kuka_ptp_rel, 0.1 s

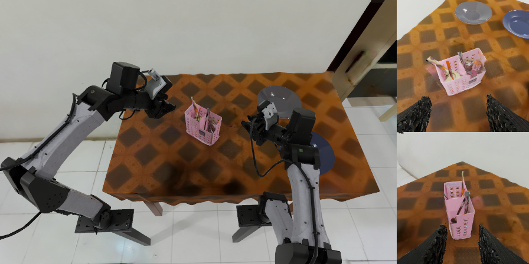R joints -12 44 46 -32 -49 -23, 257 -231 290, 71 62 -32, 66 -75 0, 33. L joints -32 85 90 -44 21 17, 320 42 327, 42 -68 -59, -85 -52 -1, 56. Camera -167 -47 870, 55 -2 -83, -3 -100 0

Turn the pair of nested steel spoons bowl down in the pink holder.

END
